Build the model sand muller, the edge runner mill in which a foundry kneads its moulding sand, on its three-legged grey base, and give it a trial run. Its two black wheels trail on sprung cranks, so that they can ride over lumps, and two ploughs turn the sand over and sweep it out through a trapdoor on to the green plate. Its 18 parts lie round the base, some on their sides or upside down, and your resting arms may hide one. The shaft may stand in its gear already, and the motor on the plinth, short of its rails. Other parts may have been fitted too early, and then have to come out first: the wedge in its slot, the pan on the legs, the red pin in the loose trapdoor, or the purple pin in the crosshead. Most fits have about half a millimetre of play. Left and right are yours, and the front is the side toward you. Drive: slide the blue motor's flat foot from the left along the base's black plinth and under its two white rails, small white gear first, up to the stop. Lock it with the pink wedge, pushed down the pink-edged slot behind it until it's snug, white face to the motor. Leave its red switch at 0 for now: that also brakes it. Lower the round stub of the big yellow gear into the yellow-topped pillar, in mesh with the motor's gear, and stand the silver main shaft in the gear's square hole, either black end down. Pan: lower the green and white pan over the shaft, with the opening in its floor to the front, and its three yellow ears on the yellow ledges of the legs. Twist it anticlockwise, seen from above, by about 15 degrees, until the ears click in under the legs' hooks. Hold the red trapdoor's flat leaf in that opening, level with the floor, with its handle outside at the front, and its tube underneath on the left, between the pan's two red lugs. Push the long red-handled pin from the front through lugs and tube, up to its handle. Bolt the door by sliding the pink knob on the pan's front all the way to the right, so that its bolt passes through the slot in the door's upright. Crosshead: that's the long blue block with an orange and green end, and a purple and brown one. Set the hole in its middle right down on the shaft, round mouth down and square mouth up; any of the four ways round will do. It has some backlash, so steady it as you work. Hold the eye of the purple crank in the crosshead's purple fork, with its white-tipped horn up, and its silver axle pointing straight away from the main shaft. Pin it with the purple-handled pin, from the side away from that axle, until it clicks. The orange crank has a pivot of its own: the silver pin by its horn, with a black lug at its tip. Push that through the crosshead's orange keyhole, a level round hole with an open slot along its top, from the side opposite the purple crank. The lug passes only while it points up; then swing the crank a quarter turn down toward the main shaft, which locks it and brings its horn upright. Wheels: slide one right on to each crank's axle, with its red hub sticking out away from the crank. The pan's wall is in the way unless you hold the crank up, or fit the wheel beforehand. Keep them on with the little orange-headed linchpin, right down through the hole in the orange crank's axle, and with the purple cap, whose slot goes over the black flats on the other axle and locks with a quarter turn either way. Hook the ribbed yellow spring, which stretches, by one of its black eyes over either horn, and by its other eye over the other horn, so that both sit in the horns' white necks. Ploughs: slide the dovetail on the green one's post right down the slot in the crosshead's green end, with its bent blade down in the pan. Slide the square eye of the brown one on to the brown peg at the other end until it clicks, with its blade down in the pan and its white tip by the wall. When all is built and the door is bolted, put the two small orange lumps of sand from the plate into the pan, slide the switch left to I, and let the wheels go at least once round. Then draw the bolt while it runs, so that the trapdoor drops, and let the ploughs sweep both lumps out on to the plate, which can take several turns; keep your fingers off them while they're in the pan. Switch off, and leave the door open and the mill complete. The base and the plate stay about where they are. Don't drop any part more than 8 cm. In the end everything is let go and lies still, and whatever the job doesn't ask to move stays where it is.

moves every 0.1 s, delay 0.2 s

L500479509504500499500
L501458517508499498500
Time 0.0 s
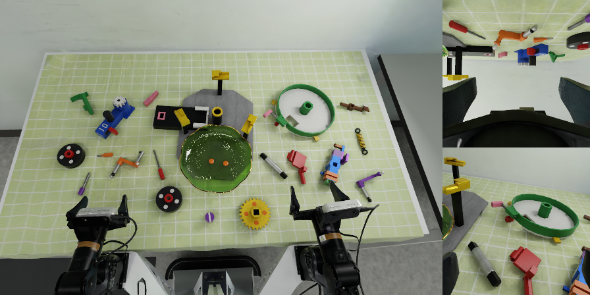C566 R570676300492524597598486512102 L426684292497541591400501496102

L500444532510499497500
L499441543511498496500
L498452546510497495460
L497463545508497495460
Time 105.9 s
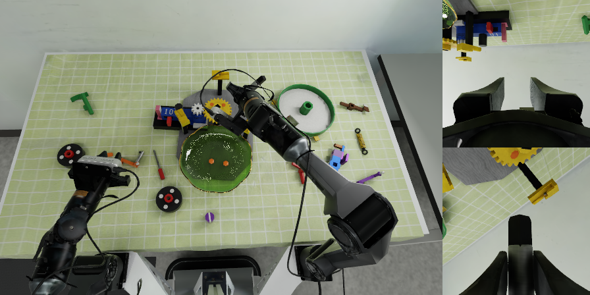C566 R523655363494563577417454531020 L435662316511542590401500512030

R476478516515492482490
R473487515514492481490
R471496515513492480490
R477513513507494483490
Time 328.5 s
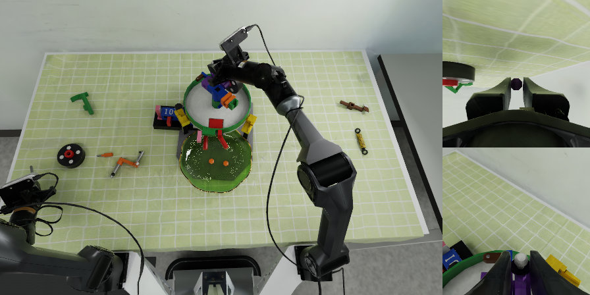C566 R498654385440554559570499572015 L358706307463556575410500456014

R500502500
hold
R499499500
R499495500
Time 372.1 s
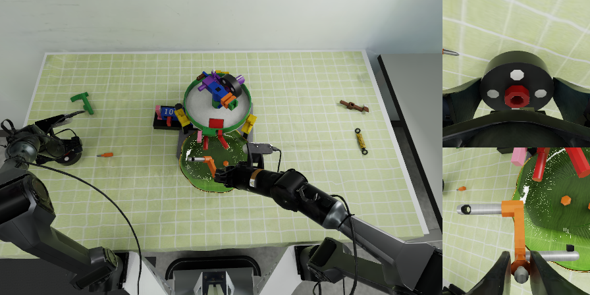C566 R506669305441571538580556520015 L379706334490597523407499464084

R510505498499504501490
R510505498499504501490
R508504498499503502490
R506504500
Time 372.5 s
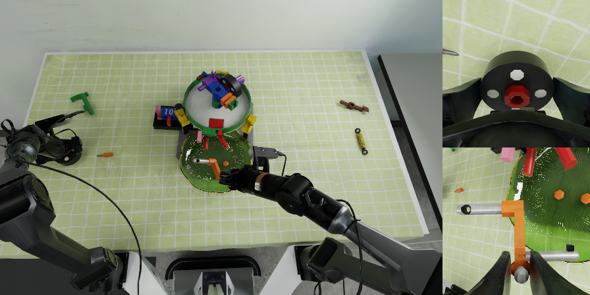C566 R509669304441571539580557516015 L379706334490597523407499464084

R504503501
R502502501
R502502501
R502502501
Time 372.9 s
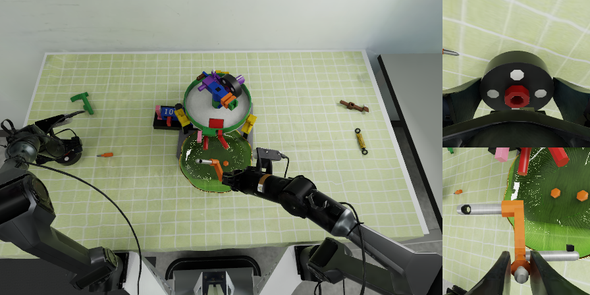C566 R510670303441571539580558514015 L379706334490597523407499464084

R501502501
hold
hold
hold
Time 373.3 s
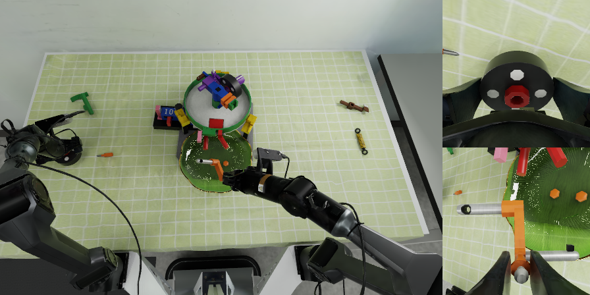C566 R510670304441571540580558514015 L379706334490597523407499464084

hold
L514494503502499497490
L528488505504498495490
L538484506505497492490
L535490504503497492490
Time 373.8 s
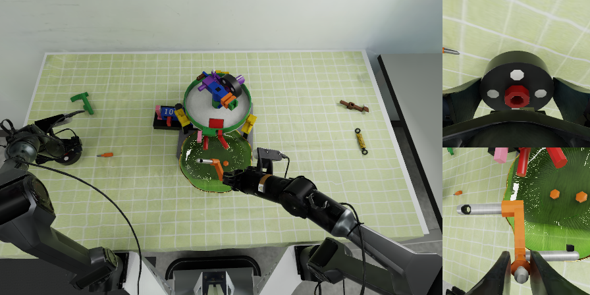C566 R510670304441570540580558514015 L379704334490596524407499464084

L537492501502497491490
L540491500503497490490
L545488500503497489490
L536491500502498491490
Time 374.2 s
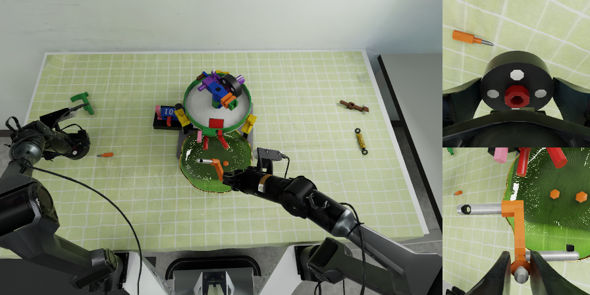C566 R510670304441570540580559514015 L389699337495595530408507462084

L537491498502497490490
L540490497502497490490
L545488496502497488490
L536491496502498490490
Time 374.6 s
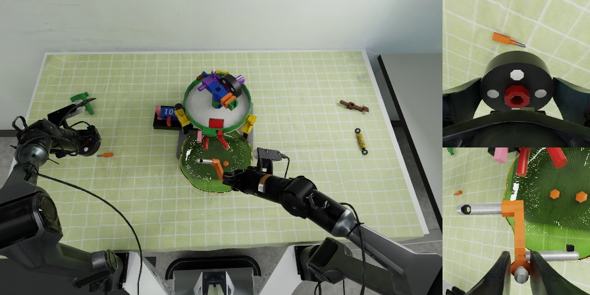C566 R510670304441570540580559514015 L400694338502594534409516461084

L536491495501498490490
L539490493501498489490
L545488492501498487490
L536492493501499490490
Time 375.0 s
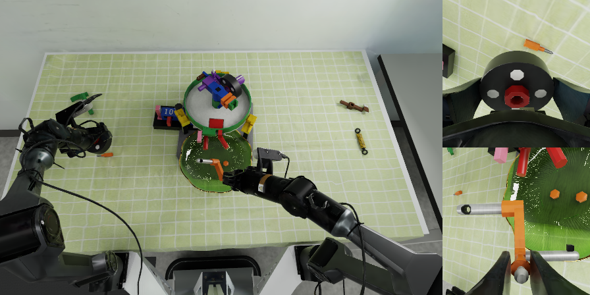C566 R510670304441570540580559514015 L411689338509592538412526460084

L536491492500499489490
L538490490500499488490
L544487488500499487490
L535491489500499489490
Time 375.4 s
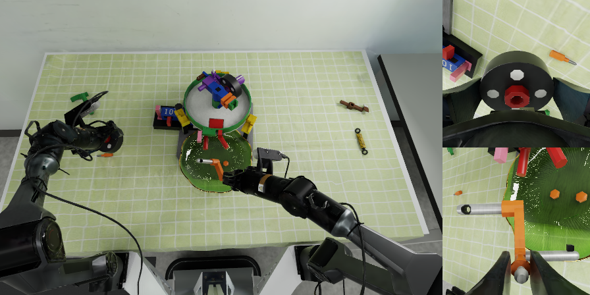C566 R510670304441570540580559514015 L422684337518589541415535460084

L535491488499499489490
L537490486499499488490
L543487484499500486490
L534491487499500489490
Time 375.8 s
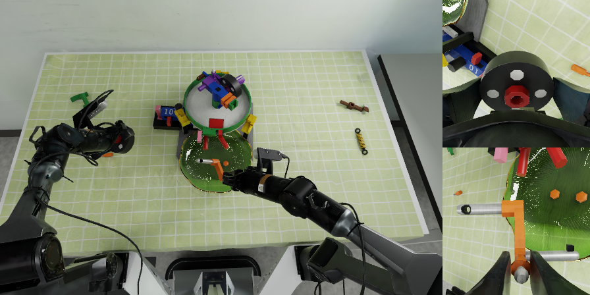C566 R510670304441570540580559514015 L433679335527586543419544461084

L534491485499500489490
L536490483498500488490
L541487480498501486490
L532490484498501488490
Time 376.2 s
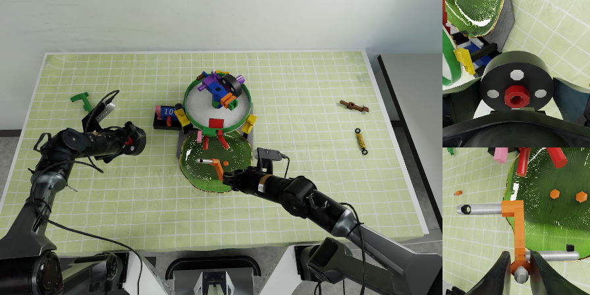C566 R510670304441570540580559514015 L444674331536582544424553462084

L532491482497501488490
L534490480497502487490
L539487476497502486490
L531490481497501488490
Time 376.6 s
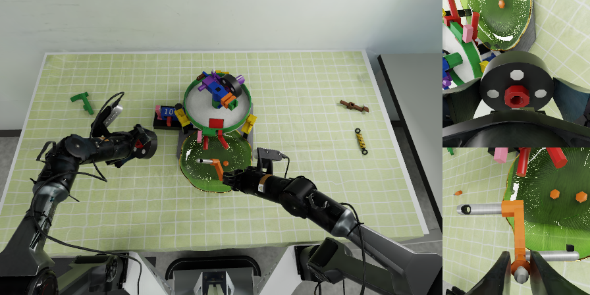C566 R510670304441570540580559514015 L454669327545577545430562464084

L530490480496502488490
L532490477495502487490
L537488473495503486490
L530491478495502489490
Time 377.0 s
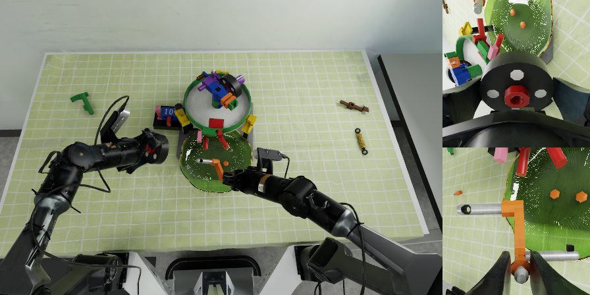C566 R510670304441570540580559514015 L464664321555571543437570465084

L529496483496502490490
L529500487496501490490
L529502489497501491490
L525501493497500492490
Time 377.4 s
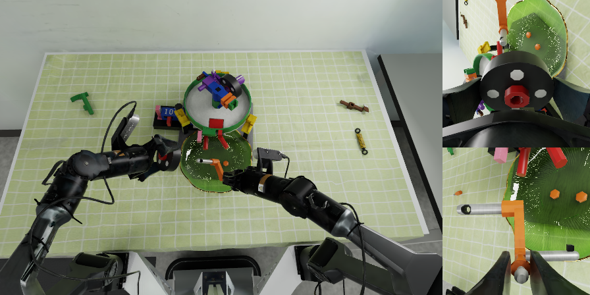C566 R510670304441570540580559514015 L474661315564566539444575465084

L518501496498499494490
L514504499498498496490
L512507501498498497490
L511509502498498498490
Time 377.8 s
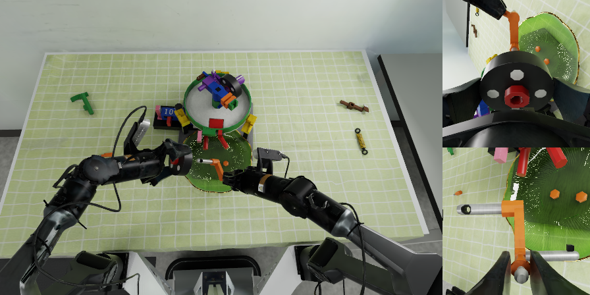C566 R510670304441570540580559514015 L481660312569562538448578466084

L510510503497498498490
L509512503497498499490
L509513503497499499490
L508512503497499499490
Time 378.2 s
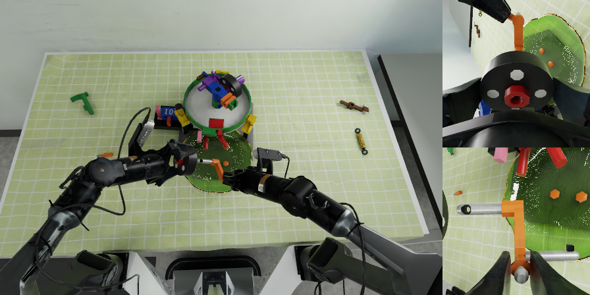C566 R510670304441570540580559514015 L484661312569561539449580467084

L506510502497499499490
L504509502
L503508501
L503508501
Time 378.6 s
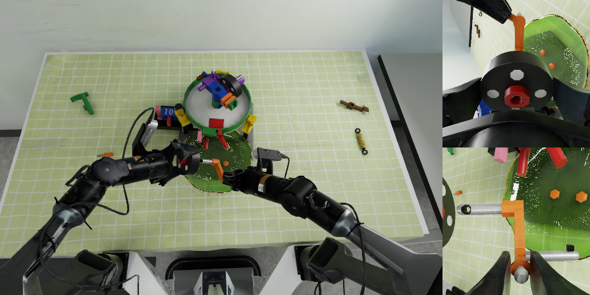C566 R510670304441570540580559514015 L485662313570560539450580466084

L503508501
L503508501
L502507500
L501504500
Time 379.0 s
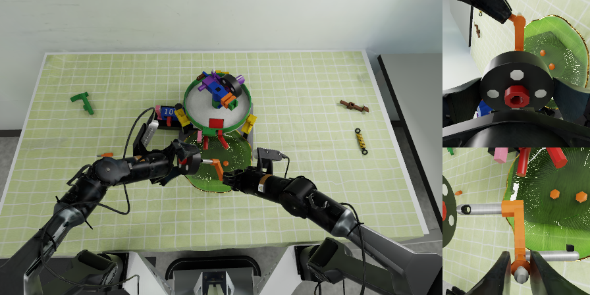C566 R510670304441570540580559514015 L486662313570560539451580465084

hold
hold
hold
hold
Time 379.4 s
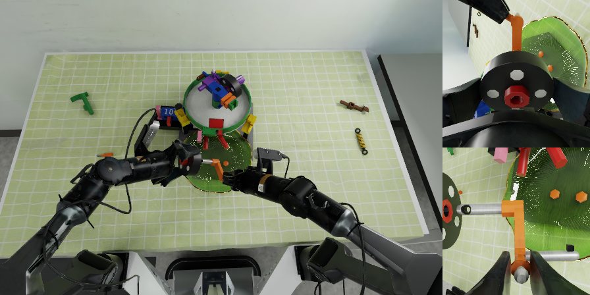C566 R510670304441570540580559514015 L486664313570561538451579464084

L502502500
L504503501500500501490
L505504501500500502490
L505504502
L503502502
L500500502
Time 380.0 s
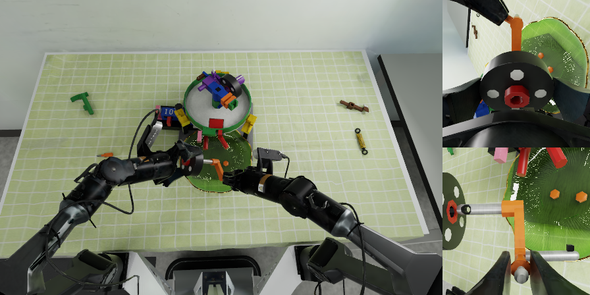C566 R510670304441570540580559514015 L488665313569561538450579464084

L499499502
L499498502
L499498502
L499498502
L499498502
L500498501
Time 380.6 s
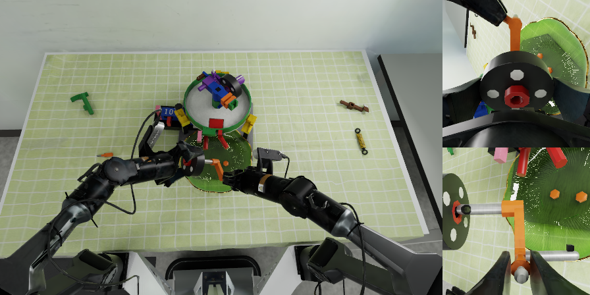C566 R510670304441570540580559514015 L488666313569562537450578463084

hold
hold
L502501501
L503502501
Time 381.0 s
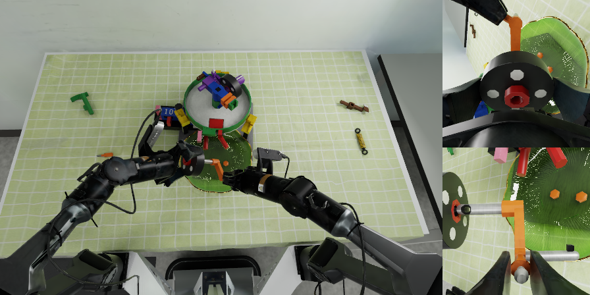C566 R510670304441570540580559514015 L488666314569562538450578463084

L505503501499500501490
L506503500
L507504500
L507505500
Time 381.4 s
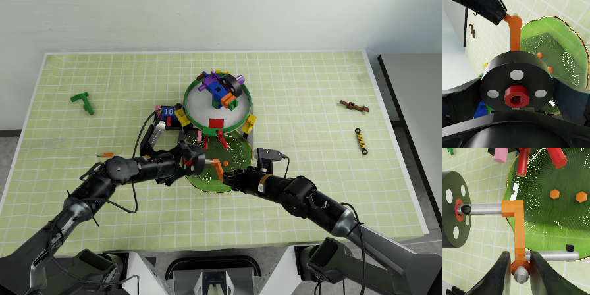C566 R510670304441570540580559514015 L489666314568563538449578463084

L506505500
L506505499
L507506499499501499490
L506506499
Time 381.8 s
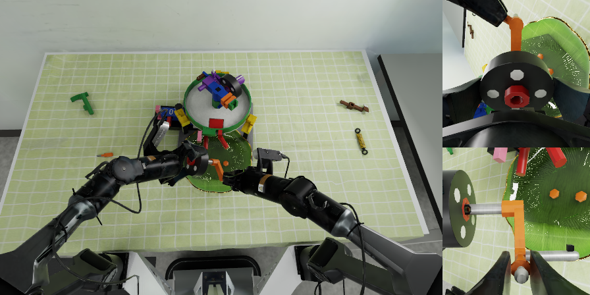C566 R510670304441571540580558514015 L491667314568563538448577463084

L507506499
L508506499
L507506499
L507506499
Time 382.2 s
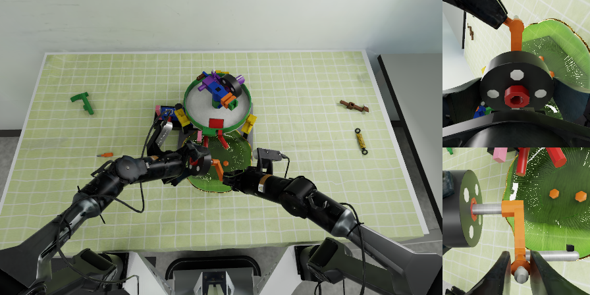C566 R510670304441571540580558514015 L493669315568563537449577463084

L507506499
L507506499
L507506499
L507506499
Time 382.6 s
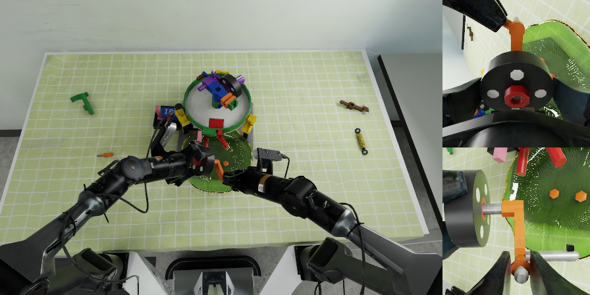C566 R510670304441571540580558514015 L495670315568563537449577463084

L506506499
L507506499
L507506499
L507506499
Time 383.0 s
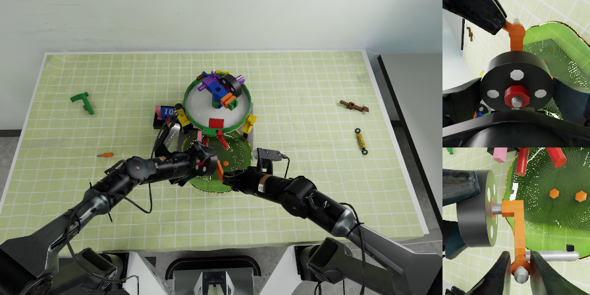C566 R510670304441571540580558514015 L497672316568563537449577463084

L504504499
L503502499
L501502498
L501501498
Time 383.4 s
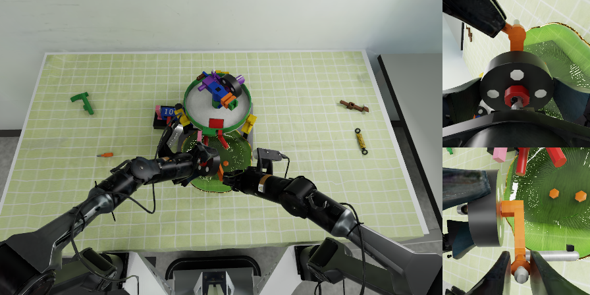C566 R510670304441571540580558514015 L498673316569563537449577463084

L501501498
L501501498
L501501499
hold
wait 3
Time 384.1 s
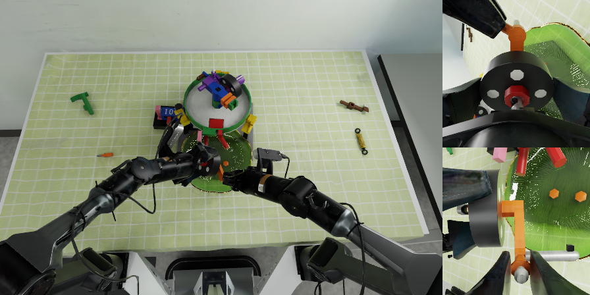C566 R510670304441571540580558514015 L499673316569563537449578463084

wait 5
L500501499500500500517
L500501499500500500517
L500501499500500501513
hold
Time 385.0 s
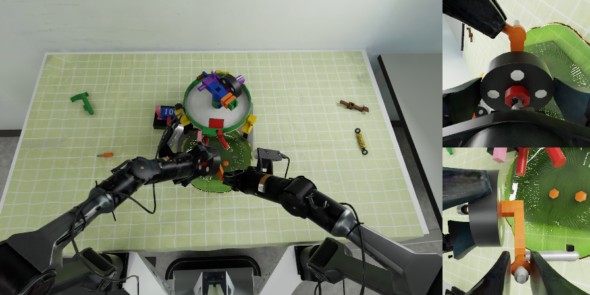C566 R510670304441571540580558514015 L499673316569563537449578463092

L498501501
L498501501
hold
hold
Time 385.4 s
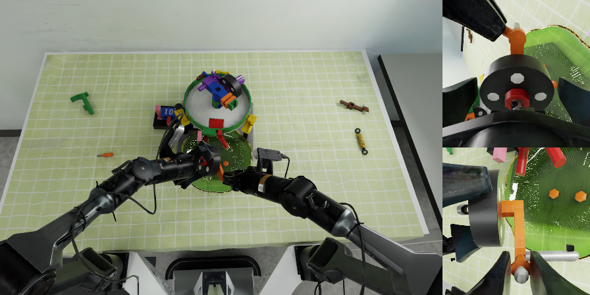C566 R510670304441571540580558514015 L499673315569563536449577463099

hold
hold
hold
L492493496
